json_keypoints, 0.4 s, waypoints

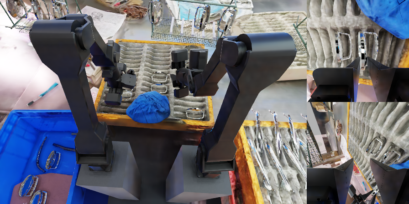R 383 -54 215, 74 43 -52, -51 -15 -84, 32. L 321 175 134, 18 0 -98, -98 2 -18, 11. Camera -118 -1 737, 54 3 -84, 6 -100 1
{"right": {"points": [294.1, -105.0, 277.4, 396.0, -49.8, 236.6, 369.1, -57.6, 192.4]}, "left": {"points": [299.9, 175.0, 252.2, 306.2, 175.2, 131.4, 336.6, 174.7, 137.0]}}

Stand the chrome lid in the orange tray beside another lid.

{"right": {"points": [294.4, -105.0, 277.6, 396.3, -49.9, 236.8, 369.3, -57.6, 192.6]}, "left": {"points": [299.3, 175.0, 245.2, 310.1, 175.2, 125.1, 333.8, 174.8, 129.7]}}
